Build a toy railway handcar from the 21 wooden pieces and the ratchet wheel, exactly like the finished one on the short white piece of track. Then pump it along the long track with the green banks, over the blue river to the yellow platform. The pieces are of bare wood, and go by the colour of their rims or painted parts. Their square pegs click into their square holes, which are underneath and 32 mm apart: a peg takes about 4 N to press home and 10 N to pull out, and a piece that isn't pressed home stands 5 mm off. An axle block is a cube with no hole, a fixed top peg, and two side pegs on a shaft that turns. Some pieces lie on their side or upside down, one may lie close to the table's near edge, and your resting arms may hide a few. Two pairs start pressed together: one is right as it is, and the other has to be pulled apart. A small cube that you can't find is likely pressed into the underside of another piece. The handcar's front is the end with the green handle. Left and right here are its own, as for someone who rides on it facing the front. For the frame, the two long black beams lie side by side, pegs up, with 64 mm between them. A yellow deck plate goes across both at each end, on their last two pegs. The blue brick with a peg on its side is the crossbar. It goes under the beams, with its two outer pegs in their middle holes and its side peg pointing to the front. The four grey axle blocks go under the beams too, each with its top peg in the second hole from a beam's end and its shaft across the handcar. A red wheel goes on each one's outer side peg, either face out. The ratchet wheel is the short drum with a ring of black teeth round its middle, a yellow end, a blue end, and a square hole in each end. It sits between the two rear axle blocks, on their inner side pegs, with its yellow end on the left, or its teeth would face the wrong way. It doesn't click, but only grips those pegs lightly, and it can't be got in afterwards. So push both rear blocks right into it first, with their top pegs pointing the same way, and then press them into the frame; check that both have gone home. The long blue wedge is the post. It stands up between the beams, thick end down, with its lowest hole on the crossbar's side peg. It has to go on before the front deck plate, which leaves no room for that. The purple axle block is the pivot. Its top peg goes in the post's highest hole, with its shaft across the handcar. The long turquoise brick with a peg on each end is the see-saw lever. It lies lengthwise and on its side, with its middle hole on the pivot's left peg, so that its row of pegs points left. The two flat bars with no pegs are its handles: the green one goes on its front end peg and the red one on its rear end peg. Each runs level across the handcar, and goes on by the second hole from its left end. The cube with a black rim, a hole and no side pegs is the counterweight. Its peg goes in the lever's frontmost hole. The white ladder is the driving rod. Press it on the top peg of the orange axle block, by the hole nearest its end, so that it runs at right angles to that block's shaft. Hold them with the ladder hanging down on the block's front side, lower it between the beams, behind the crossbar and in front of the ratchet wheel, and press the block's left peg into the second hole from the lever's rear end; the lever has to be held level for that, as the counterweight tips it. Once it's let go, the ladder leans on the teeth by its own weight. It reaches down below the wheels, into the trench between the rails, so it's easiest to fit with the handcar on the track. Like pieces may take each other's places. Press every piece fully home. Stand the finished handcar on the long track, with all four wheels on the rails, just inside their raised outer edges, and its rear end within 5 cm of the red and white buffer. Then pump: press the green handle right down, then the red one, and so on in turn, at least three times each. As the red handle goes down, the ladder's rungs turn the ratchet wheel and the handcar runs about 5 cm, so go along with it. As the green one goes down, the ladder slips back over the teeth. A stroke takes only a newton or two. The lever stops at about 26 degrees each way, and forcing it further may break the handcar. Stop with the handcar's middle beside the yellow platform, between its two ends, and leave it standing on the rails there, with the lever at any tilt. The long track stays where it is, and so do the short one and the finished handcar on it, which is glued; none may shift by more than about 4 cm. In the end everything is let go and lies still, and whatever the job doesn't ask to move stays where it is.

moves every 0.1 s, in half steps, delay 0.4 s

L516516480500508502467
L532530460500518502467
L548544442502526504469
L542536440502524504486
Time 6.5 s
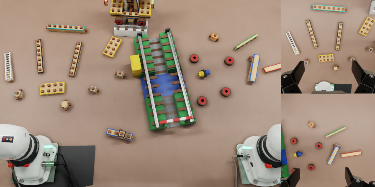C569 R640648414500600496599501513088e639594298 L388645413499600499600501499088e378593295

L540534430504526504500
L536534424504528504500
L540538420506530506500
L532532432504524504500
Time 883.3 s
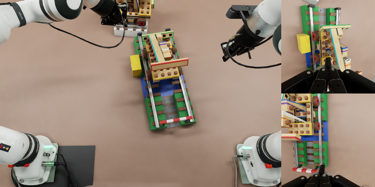C569 R580673353479598496596521517000e674599265 L487676395552585507584447515000e388594294

L502482508
L504486506
L506490504
L506494504
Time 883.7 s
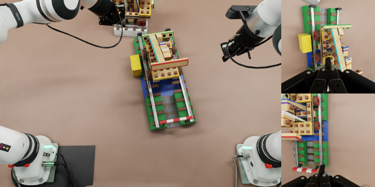C569 R580673353479598496596521517000e674599265 L485675395552585507584447515000e387593292

L506498504
L506500504
L506500502
L506502502
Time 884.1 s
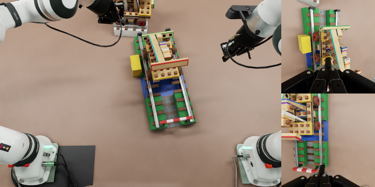C569 R580673353479598496596521517000e674599265 L485674396553584508583446514000e387593291

L506502502
L504504504
L502504504
L502504504
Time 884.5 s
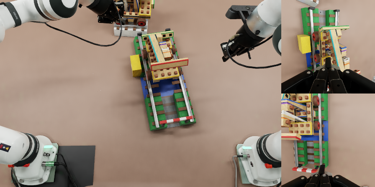C569 R580673353479598495596521517000e674599265 L485673396553584508583446514000e387593291

L502504504
L504504504
L504502504
L502502502
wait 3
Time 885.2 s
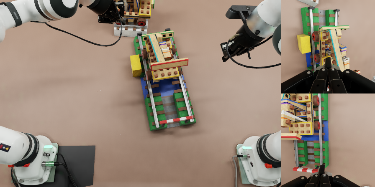C569 R580673352479598495596522517000e674599265 L485673396553584508583446514000e387593292

hold
R498502502500500498540 L500498500502500500540
R498502502500500498540 L500498500502500500540
R500502502500500498540 L500498500502500500540
R500500502500500500540 L500498500502500500540
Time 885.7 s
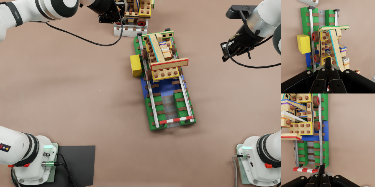C569 R580673353479598495596522517000e674599265 L485674396553584508583446514000e387593292

R500500500500500500540 L498500500502500500540
R500498500500500500540 L498500500502500500540
R500498498500500500532 L498500500500500500535
R500500498500500500519 L498500500500500500522
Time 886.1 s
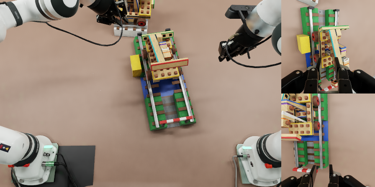C569 R580673353479598495596521516036e673599266 L485673396553584508583446514034e387593292

R500500498500500500506 L498500500500500500510
hold
hold
hold
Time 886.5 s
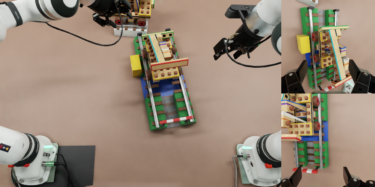C569 R580673353479598495596521516085e673599266 L485673396553584508583446514083e387593292

hold
hold
hold
hold
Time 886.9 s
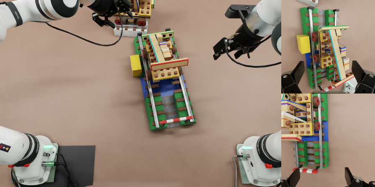C569 R580673353479598495596521516088e673599266 L485673396553584508583446514088e387593292

hold
hold
hold
hold
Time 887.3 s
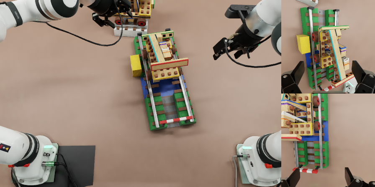C569 R580673353479598495596521517088e673599266 L485673396553584508583446514088e387593292

hold
hold
hold
hold
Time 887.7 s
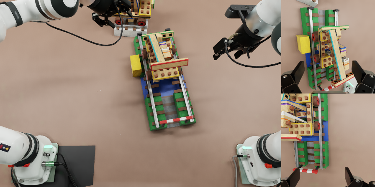C569 R580673353479598495596521516088e673599266 L485673396553584508583446514088e387593292

done
